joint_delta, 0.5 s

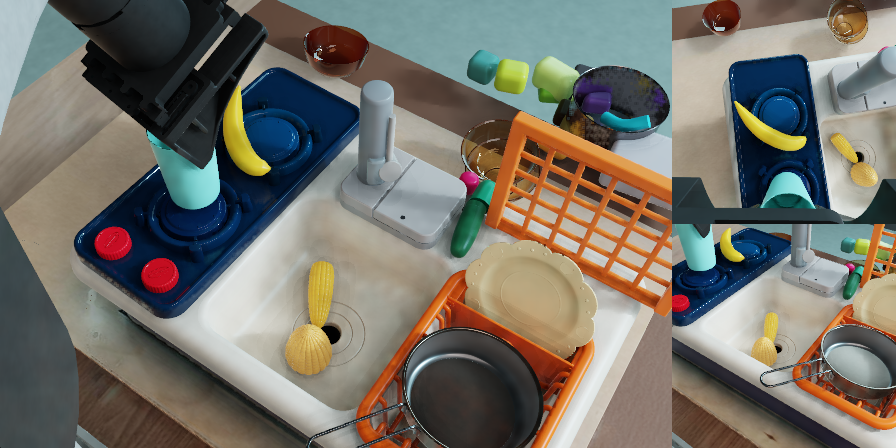R joints 38 88 85 -70 19 43, 255 164 137, 43 -7 -90, -14 -99 1, 45. Camera 17 -154 552, 48 34 -81, 58 -81 0

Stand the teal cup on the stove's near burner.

R504490470517500503494
